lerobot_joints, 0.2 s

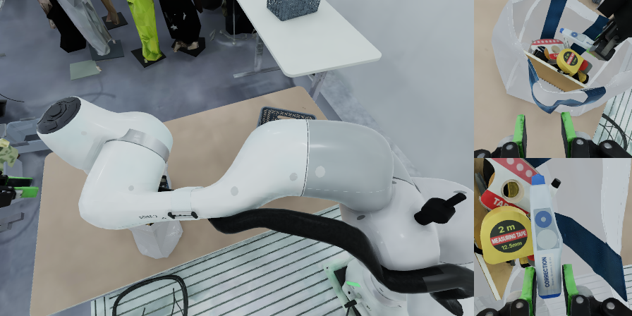R joints 40 36 25 -63 -16 94 71, 420 170 200, 4 -4 -100, -14 -99 4, 23. L joints -47 -39 47 -125 -7 111 53, 467 381 339, 17 -57 -81, -85 -51 17, 33. Camera 133 20 774, 48 -17 -86, -35 -94 -1
{"right_j1.pos": 39.7, "right_j2.pos": 36.5, "right_j3.pos": 24.7, "right_j4.pos": -63.3, "right_j5.pos": -16.1, "right_j6.pos": 94.4, "right_j7.pos": 70.6, "right_grip.pos": 28, "left_j1.pos": -46.7, "left_j2.pos": -39.0, "left_j3.pos": 47.1, "left_j4.pos": -125.5, "left_j5.pos": -7.2, "left_j6.pos": 111.1, "left_j7.pos": 53.3, "left_grip.pos": 40}

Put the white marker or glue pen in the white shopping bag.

{"right_j1.pos": 39.5, "right_j2.pos": 36.7, "right_j3.pos": 24.7, "right_j4.pos": -63.8, "right_j5.pos": -15.8, "right_j6.pos": 94.9, "right_j7.pos": 70.4, "right_grip.pos": 0, "left_j1.pos": -46.7, "left_j2.pos": -39.0, "left_j3.pos": 47.1, "left_j4.pos": -125.5, "left_j5.pos": -7.2, "left_j6.pos": 111.1, "left_j7.pos": 53.3, "left_grip.pos": 40}
